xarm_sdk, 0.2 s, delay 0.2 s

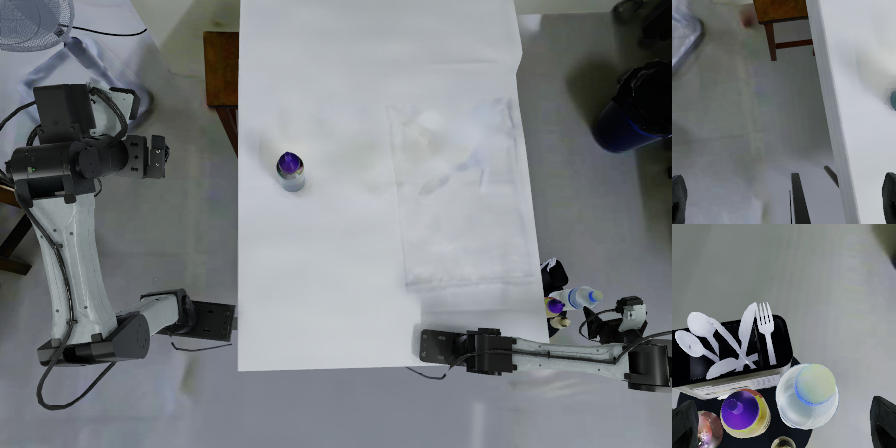R 144 -711 -143, 74 20 -64, 28 -96 2, 87. L 271 357 318, 47 0 -88, 0 -100 0, 98. Camera 2 0 1081, 23 0 -97, 11 -99 2
right.set_servo_cartesian([144.3, -710.7, -143.3, 178.1, -49.8, 17.9])
right.set_gripper_position(753)
left.set_servo_cartesian([271.2, 356.8, 318.1, -179.8, -27.9, -0.1])
left.set_gripper_position(850)

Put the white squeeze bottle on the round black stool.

right.set_servo_cartesian([192.8, -633.4, -44.6, 180.2, -34.8, 30.2])
right.set_gripper_position(764)
left.set_servo_cartesian([271.1, 356.7, 318.2, -179.8, -27.9, -0.1])
